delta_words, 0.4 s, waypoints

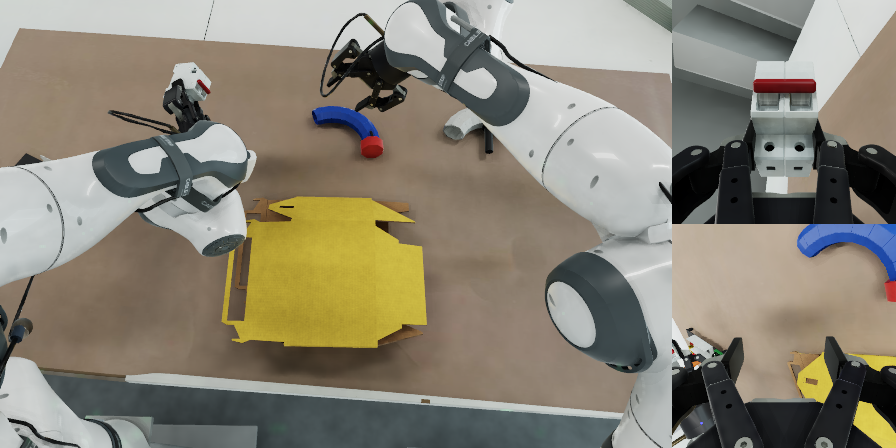R 28 777 639, -60 79 8, 74 60 -32, 70. L -269 766 633, -31 10 94, 35 94 2, 39. Camera 965, 1 90 43, 100 -2 0

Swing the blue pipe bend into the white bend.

R right 161 down 52 away 44 tipnear 10 cw 12 tipright 19 open 1 L left 87 down 7 near 38 tipaway 1 ccw 17 tipright 26 close 39
